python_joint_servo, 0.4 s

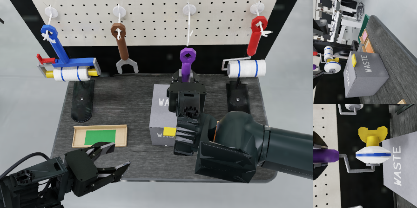R joints -61 -32 85 -107 93 1 76, 565 -41 309, 92 -2 -39, 5 100 5, 22. L joints -56 82 -90 -136 -111 -10 -5, 363 124 267, 51 -71 -48, 78 62 -9, 59. Camera 145 -1 865, 52 5 -85, 1 -100 -5
right.servo_j([-1.060, -0.565, 1.490, -1.861, 1.617, 0.014, 1.323])
right.gripper.move(0.022)
left.servo_j([-0.971, 1.431, -1.564, -2.377, -1.929, -0.167, -0.079])
left.gripper.move(0.059)

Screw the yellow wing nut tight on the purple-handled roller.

right.servo_j([-1.076, -0.536, 1.511, -1.823, 1.649, -0.001, 1.351])
right.gripper.move(0.000)
left.gripper.move(0.060)
